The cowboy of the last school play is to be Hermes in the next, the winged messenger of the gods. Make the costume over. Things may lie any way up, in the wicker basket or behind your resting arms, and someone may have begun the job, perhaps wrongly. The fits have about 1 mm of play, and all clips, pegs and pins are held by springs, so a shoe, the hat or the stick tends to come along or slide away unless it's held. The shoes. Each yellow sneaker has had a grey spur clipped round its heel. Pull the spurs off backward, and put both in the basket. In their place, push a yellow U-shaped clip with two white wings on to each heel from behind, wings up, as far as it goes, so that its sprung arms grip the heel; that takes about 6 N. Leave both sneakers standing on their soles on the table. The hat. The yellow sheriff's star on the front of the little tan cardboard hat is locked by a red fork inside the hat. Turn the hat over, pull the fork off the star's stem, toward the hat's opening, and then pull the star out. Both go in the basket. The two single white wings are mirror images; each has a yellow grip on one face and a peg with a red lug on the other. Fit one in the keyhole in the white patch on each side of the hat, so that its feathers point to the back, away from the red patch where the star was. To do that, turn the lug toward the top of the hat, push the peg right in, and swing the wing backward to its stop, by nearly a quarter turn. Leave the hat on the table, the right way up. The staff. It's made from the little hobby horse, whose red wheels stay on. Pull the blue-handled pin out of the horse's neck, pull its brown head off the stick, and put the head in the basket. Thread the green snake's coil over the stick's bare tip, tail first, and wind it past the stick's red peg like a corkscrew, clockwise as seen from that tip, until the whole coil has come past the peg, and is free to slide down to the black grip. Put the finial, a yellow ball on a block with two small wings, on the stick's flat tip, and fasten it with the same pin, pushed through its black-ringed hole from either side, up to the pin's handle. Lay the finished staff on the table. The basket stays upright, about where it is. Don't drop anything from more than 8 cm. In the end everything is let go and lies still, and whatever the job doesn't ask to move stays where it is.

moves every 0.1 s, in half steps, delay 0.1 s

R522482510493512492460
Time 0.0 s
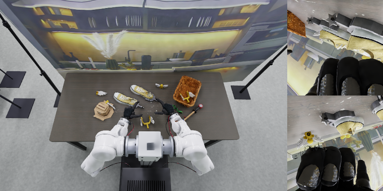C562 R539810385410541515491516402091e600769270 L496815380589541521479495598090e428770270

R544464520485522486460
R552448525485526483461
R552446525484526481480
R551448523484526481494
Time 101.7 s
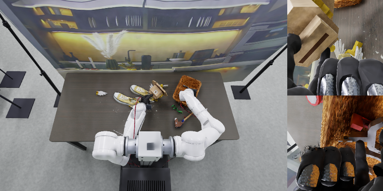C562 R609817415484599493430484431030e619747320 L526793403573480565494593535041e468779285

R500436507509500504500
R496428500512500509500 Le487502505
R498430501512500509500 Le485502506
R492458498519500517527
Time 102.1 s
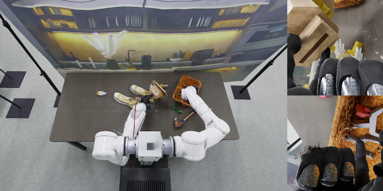C562 R608804415480598498431485429030e623743317 L526793403573480565494593535041e468779285

R483478491527500526527
R485488483528500528513
R486486485530500527500e515514426
R486486485530500527500e509518428
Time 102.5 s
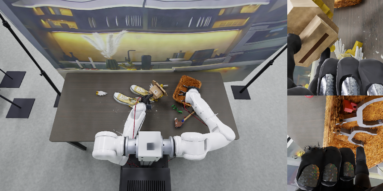C562 R603800413462591515434485426056e628742307 L526793403573480565494593535041e467779285

R485488483528500528500
R488488484527500526500
R488488484527500526500
R485490483528500528500 Le487502505
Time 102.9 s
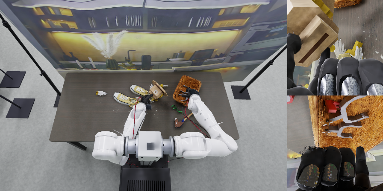C562 R599799410445577531438487423056e629746293 L526793403573480565494593535041e467779285

R485490483528500528500 Le485502506
R486490485528502528500
R486490485528502528500
R485492486526502529500
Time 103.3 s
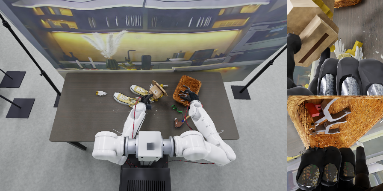C562 R594797406430556545441491420056e625751281 L526793403573480565494593536041e465779286

R487494487524502530500
R486492488524504530500
R485494486523504531500
R480494486522504533500
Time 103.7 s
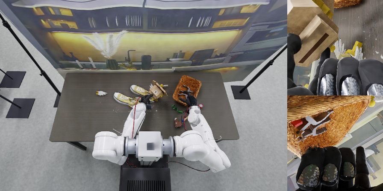C562 R589795403420530553443492418056e618757273 L526793403573480565494593535041e465779286

R481496488521506532500 Le485502506
R480498489519508533500 Le483502507
R475498489516506535500
R473498490514506536500
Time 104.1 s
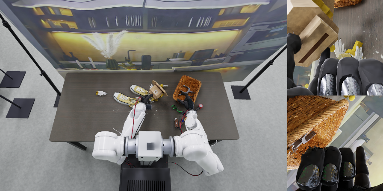C562 R583794400418501558442490419056e609763269 L526793403573480565494593535041e463779287

R473498490512508537500
R470498492508508537500
R468498493506508538500
R469498495503510537500e446522490
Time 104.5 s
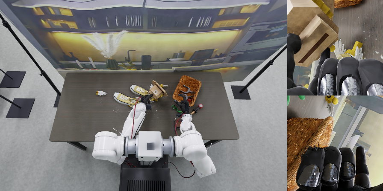C562 R577794397425475561443480421056e600768267 L526793403573480565494593535041e463779287

R469500495499510538500
R467498496496508537500 Le485500506
R465498495493508536500 Le485500506
R466500497492508537500
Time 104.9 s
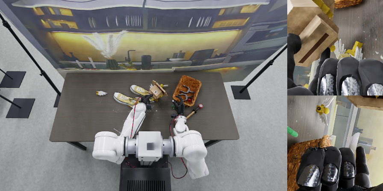C562 R570794396439457566446463425056e590771264 L526793403573480565494593535041e462779288

R466502497489508537500
R468502498486506536500
R468500498485506534500
R468500498485506534500
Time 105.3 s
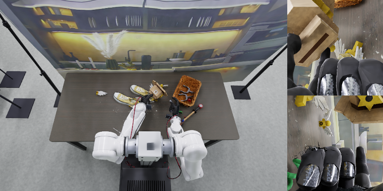C562 R563795395455449573455442432056e582773262 L526793403573480565494593535041e461779288

R468502500484506535500
R470502501483506533500 Le485500506
R470500501483506533500 Le485500506
R469500499483506533500
